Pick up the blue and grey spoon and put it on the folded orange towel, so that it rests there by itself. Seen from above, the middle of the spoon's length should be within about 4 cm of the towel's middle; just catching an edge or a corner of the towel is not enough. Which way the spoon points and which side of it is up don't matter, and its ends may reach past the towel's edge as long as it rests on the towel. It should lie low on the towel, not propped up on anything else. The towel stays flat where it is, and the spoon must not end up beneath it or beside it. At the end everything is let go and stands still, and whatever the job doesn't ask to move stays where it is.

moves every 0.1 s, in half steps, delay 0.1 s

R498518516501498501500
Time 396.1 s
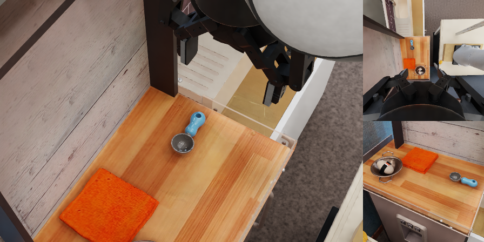C559 R510615331500600499585499447085e610532269

R496536531504498502500
R496556545504498502500
R493560545503498503500
R493548539
R494548538504498502494
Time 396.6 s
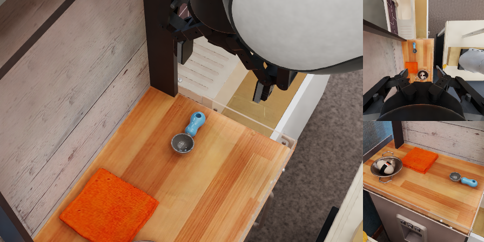C559 R509626339498600501585502448085e605530273

R493552539504498502494
R494560541504498502500
R494562541503498503490
R492558538504498502490
R493560537504496502493
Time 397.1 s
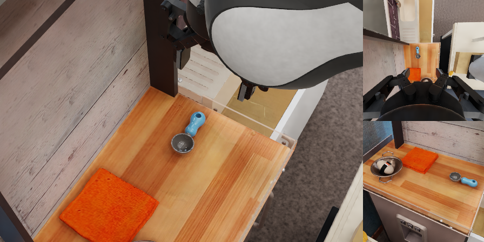C559 R507640349496600504586505449072e594526280

R492562535504496502489
R493562534503498503489
R493562531503498503493
R493564528503498503491
R493566525504498502491
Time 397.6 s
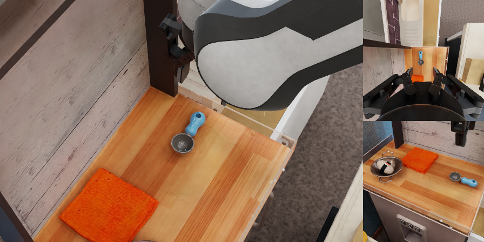C559 R505656357494600507587508451058e580525291

R493566525504498502491
R494560522504498502489
R494552520501498501491
R493542512501498501495
R493532510
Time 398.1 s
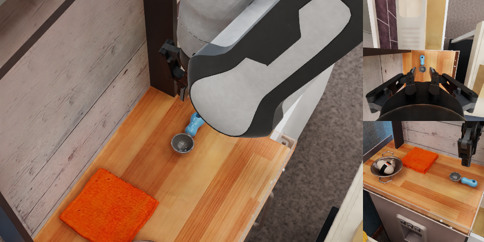C559 R504672362493599509587511453040e566527302

R497518506
R497516503
R496516504501498501500
R496520504
R497518503
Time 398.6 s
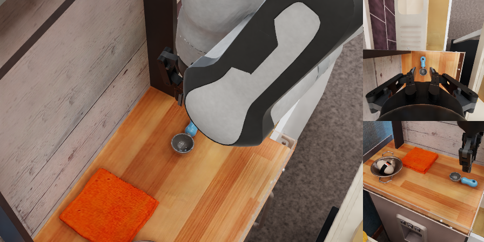C559 R504677364492599510588512453040e560529306

R497514503501500501500
R496514504
R497518503
R499512501
R497504503
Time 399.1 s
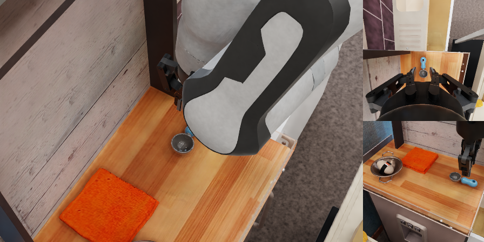C559 R503681364492599511588512453040e557531309

hold
hold
hold
hold
R500522500500498500495
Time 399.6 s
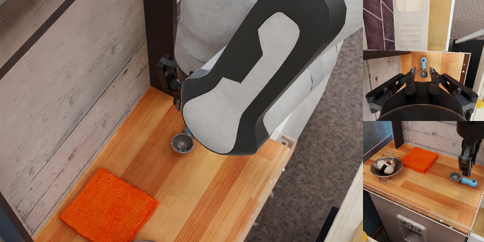C559 R503681364492599511588513454040e556532310

R500538503501496501495
R498544504
R497528503
R494516503
R496516504
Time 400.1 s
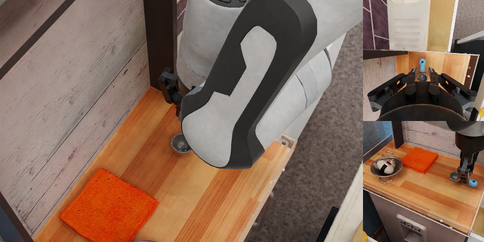C559 R503688364491599511588513455035e550535315

R498520504
R498518504
R496510501
R497512503
R500512506
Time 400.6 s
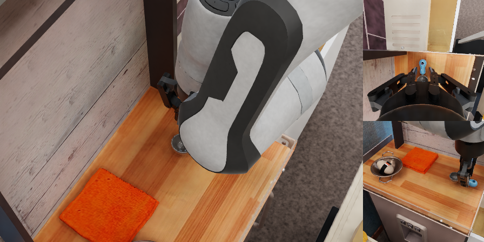C559 R503692365491599511588513455035e548538317

R498510504501500499465
R497504500501500499465
R494500497500500500469
R500500500500500500479
R503502503500500500481
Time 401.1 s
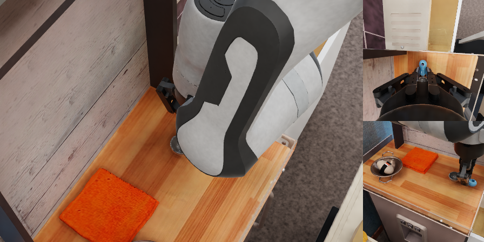C559 R502693365491599512588513455019e546538317

R500502500500500500481
R500502500500500500481
hold
R490476490
R482452478
R467446459
R463462449
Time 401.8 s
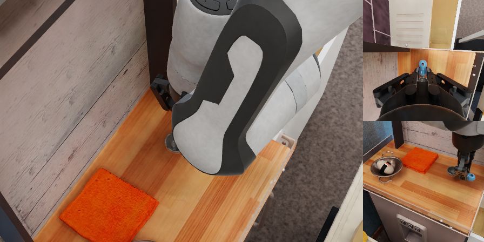C559 R499688362491599512588513455018e548536313

R465482454500500500483
R465488456500500500483
R463488455500502500483
R461492452
R458498452
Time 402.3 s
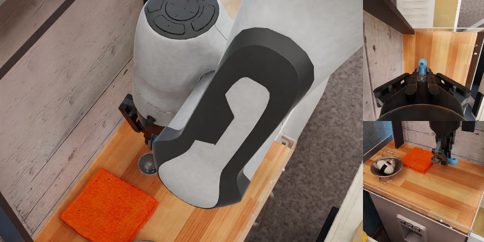C559 R489683349491599511588513455017e548533304

R460504455
R460508458
R477504475
R484506485
R485508487
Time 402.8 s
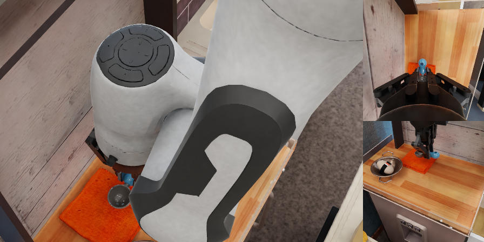C559 R480685338491599511588513455017e544534300

R478512477
R481510480
R488506490
R493502496
R493506496
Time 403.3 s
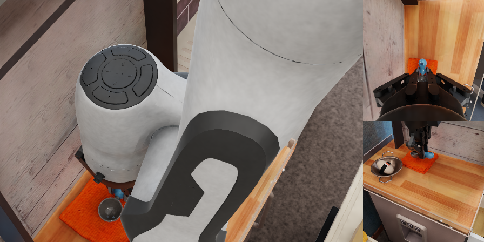C559 R476687334491599512588513455017e540536299

R496510496
R493512496
R492512494
R493508496
R496504498
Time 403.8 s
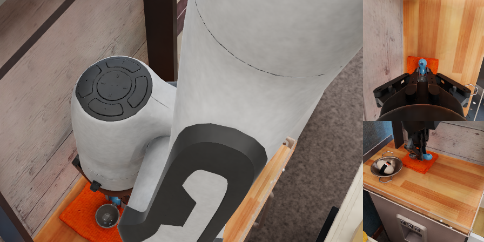C559 R475690333491599512588513455017e538538298

hold
hold
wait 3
R500498500500498500529
R500496500500498500529
R503480497500500500528
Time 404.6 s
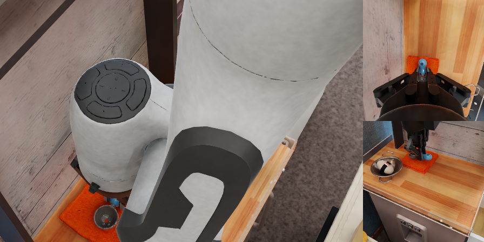C559 R474690333491599512588513455022e538537298

R506466495500500497519
R510434488500500497530
R513414485500500500521
R523400481500500500539
R533402480501500499530
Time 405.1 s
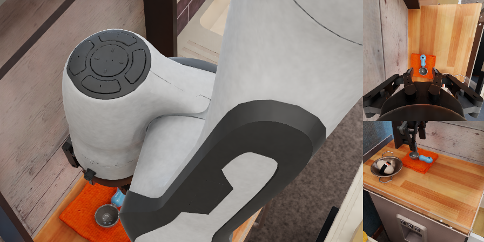C559 R476675330491599511588513455060e551531296

R520446487501500499521
R507488496500500500511
R499516501
R496506501
R497496500
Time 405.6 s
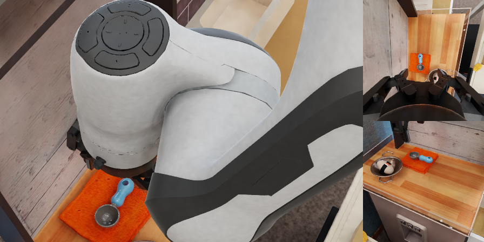C559 R479666328491599511588513455085e565526295

hold
hold
hold
hold
hold
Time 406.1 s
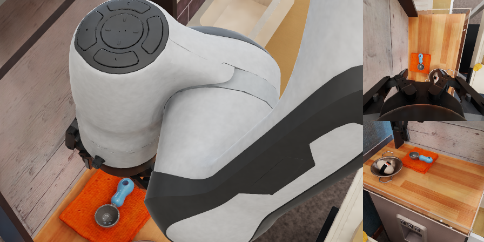C559 R479666328491599511588513455085e565526295

hold
hold
hold
hold
hold
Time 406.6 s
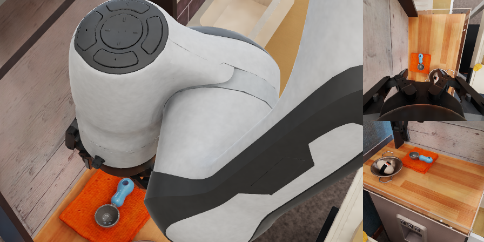C559 R479666328491599511588513455085e565526295

hold
hold
hold
hold
hold
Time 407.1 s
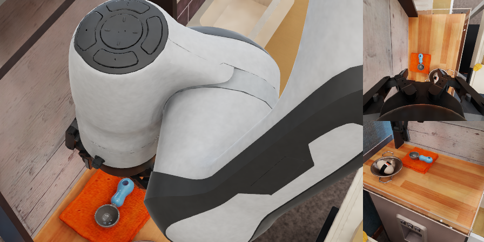C559 R479666328491599511588513455085e565526295

done
